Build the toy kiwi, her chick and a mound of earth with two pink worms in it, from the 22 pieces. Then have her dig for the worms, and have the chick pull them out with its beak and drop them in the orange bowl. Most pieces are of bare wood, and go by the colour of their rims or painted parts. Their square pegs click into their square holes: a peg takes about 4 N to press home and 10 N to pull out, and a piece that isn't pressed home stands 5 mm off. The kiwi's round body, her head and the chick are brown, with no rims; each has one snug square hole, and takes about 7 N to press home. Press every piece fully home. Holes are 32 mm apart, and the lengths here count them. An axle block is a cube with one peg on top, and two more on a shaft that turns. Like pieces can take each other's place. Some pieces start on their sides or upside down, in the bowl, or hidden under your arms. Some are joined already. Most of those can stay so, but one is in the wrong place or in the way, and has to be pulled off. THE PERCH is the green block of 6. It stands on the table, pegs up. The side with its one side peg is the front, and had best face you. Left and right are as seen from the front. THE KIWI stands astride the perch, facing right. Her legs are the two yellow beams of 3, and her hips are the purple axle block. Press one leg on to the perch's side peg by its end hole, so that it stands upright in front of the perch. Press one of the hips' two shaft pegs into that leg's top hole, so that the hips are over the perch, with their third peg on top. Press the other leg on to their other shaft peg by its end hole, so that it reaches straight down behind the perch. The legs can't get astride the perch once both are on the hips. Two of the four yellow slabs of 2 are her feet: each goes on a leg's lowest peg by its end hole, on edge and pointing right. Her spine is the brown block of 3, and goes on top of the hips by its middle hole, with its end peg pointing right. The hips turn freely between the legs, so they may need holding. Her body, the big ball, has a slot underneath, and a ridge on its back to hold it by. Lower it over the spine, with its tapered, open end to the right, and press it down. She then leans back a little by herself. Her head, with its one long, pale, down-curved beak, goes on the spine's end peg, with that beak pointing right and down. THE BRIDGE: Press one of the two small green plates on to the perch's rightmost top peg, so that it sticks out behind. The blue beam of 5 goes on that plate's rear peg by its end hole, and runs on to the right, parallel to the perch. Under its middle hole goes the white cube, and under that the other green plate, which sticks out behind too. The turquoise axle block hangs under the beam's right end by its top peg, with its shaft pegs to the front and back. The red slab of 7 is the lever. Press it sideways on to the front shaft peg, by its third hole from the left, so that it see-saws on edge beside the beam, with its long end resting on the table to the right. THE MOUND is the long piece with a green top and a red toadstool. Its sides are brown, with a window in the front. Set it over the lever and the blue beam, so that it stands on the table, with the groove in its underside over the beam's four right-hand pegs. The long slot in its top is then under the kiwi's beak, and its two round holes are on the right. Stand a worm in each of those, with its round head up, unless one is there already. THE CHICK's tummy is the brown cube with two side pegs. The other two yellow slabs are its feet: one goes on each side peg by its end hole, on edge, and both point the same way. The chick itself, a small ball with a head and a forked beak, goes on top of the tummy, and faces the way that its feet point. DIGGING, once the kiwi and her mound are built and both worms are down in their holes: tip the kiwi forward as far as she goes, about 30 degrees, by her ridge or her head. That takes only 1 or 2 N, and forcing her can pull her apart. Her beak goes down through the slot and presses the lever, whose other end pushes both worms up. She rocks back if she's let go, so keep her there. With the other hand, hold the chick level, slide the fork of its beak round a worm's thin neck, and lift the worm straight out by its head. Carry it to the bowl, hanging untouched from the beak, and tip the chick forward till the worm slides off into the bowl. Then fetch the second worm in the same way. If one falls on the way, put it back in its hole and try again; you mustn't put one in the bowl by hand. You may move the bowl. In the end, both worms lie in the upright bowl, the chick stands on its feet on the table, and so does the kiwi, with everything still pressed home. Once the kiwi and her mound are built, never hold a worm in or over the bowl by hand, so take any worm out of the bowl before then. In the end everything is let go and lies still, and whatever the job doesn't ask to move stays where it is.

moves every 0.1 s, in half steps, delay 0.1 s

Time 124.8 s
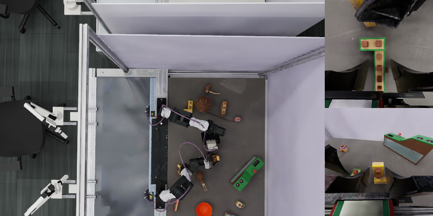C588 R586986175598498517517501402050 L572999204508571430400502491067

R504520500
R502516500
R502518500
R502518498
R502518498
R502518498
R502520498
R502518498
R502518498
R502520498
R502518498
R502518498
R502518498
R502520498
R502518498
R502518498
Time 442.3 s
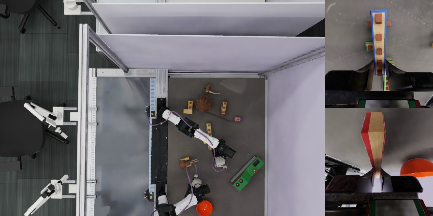C588 R532996104488597477591502459015 L583993184503587451400498492031

R536492503502514494490
R532492503502512492490
R534492503502512492490
R532494503502512492490
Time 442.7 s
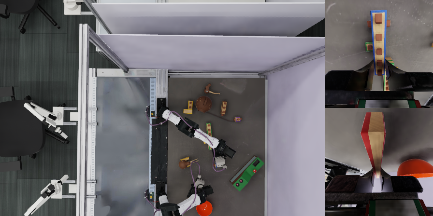C588 R535996103487596477589502455015 L583993184503587451400498492031

R534494503502512494490
R534494503502512494490
R530492505502510492490
R524490506500508492490
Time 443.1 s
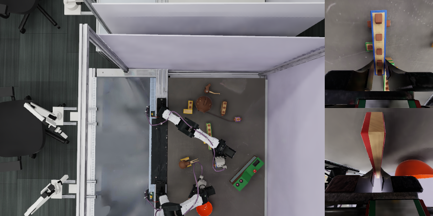C588 R538997103486596478588502452015 L583993184503587451400498492031

R518488508500506492490
R518488506500506492490
R518488506500504494490
R518488506500504494490
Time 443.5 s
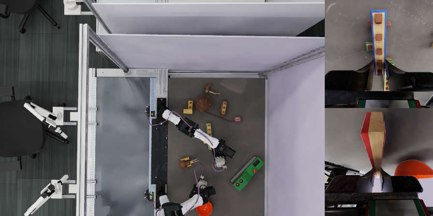C588 R538997103486597478587502451015 L583993184503587451400498492031

R518488506500504494490
R516488506500504494490
R516488506500504494490
R516488506500504494490
R516488506500504494490
R516488506500504494490
R514490506500504494490
R506494504
hold
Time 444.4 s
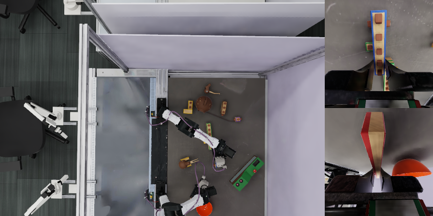C588 R541996103488597479586499450015 L583993184503587451400498492031

hold
hold
hold
hold
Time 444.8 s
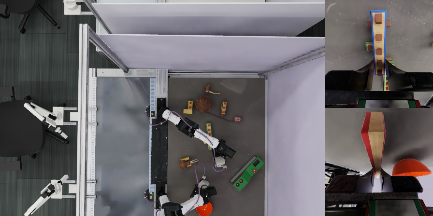C588 R540996103488597479586499449015 L583993184503587451400498492031

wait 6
R498504498
R498510496
R498514496502500498490
R500520498
R498526498
R496532498
R492536496
R492538496
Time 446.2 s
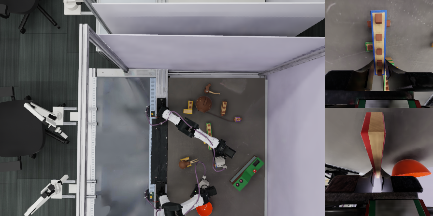C588 R541997104489597479586498449015 L583993184503587451400498492031

R494532496
R494532496
R494532496
R492534496
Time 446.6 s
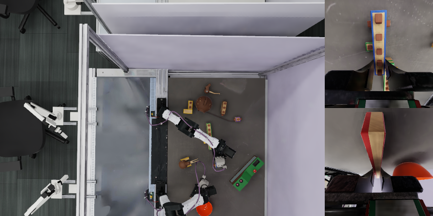C588 R541999104489597479586498449015 L583993184503587451400498492031

R492530496
R492524496
R492520496
R492518496
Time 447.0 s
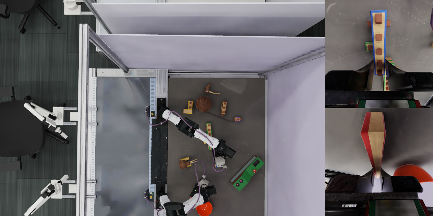C588 R541999104490597479586498449015 L583993184503587451400498492031

R492516496
R500500500500500500490
hold
R500498500
hold
R500498500500500500537
R500498500500500500538
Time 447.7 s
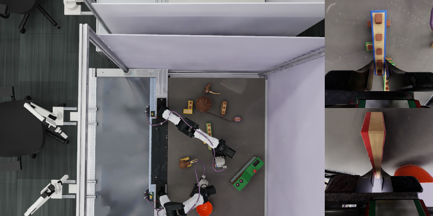C588 R541999103489597479586498449016 L583993184503587451400498492031

R500498500500500500534
hold
hold
hold
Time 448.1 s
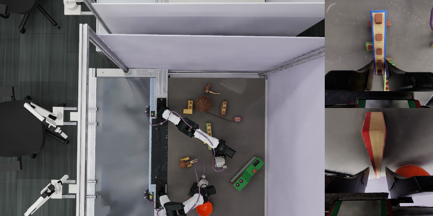C588 R541999103489597479586498449052 L583993184503587451400498492031

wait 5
R502492502
R504486504
R506468508
R508452512
R504428510506500500500
R498408508510500502500
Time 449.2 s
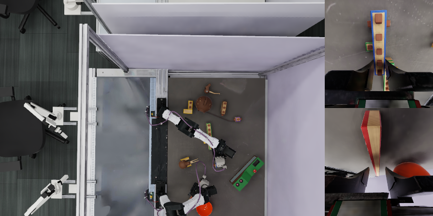C588 R542998104488597478586499448052 L583993184503587451400498492031

R484406502518500508500
R470414499526498513500
R456448491536498519500
R450474491544496521500
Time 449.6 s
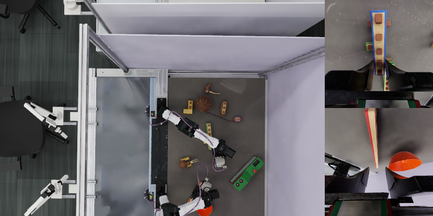C588 R542986103488598485585502447052 L583993184503587451400498492031

R452496499552494515500
R460506507558492509500
R464510515562492501500
R462514519562492499500
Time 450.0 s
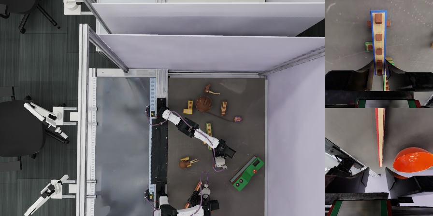C588 R538984100481598505582518446052 L583993184503587451400498492031

R466514525564492493500
R473512529564492487500
R481506532562494481500
R487502532562494475500
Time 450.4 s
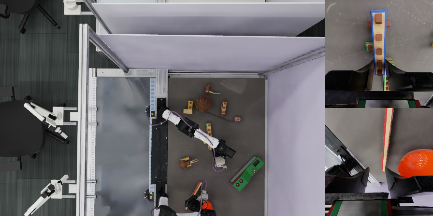C588 R534986099484594530582530451052 L583993184503587451400498492031

R493498534557496469500
R497496534557498465500
R503492534553500461500
R509488532551502457500
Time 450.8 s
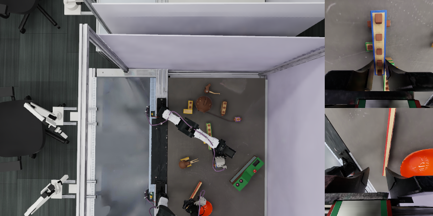C588 R532986099496586550584530456052 L583993184503587451400498492031

R513482530547504453500
R516478526545506449500
R520476522541508447500
R524476520537510445500
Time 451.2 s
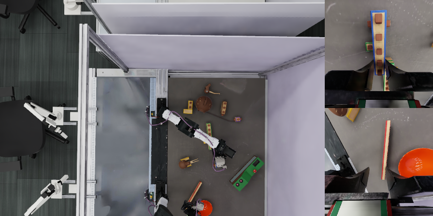C588 R533985098513575564587522456052 L583993184503587451400498492031

R526490517533510447500
R528504513529510447500
R528518511521508454500
R528522509515508460500
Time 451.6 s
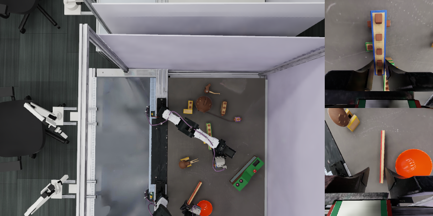C588 R535984098531563571587512452052 L583993184503587451400498492031

R526522507511504468500
R524520508511504474500
R520516506512504478500
R516518510512504482500
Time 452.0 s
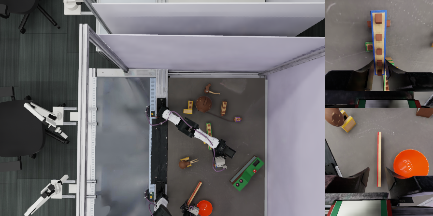C588 R536988098538558572587504451052 L583993184503587451400498492031

R512518510510504482500
R510518510510504484500
R510514510510504486500
R510508510510504486500
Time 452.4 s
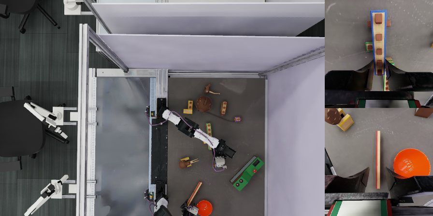C588 R537990098541556572587501450052 L583993184503587451400498492031

R510504512510502488500
R508502514510502490500
R506502514510502490500
R506500514510502490500
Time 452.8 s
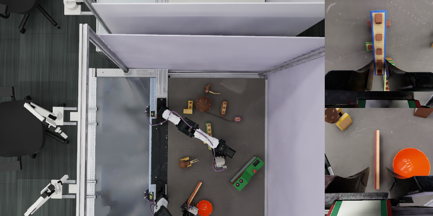C588 R537991097542555572587500450052 L583993184503587451400498492031

R506500516510502490500
R506500516510502492500
R506500516510502492500
R506500516510502492500
R504500516510502492500
R504500516510502492500
R504500516512502492500
R504500516512502492500
R504500516512502492500
R504500516512504492500
R504498516510504492500
R504498516510504492500
R504498516510502492500
R506498514510502492500
R504498514510502492500
R504498514510504492500
R504498516510504492500
R504498514510504492500
R506498514510502492500
R506496514510502492500
R506496514510502492500
R506498516510502492482
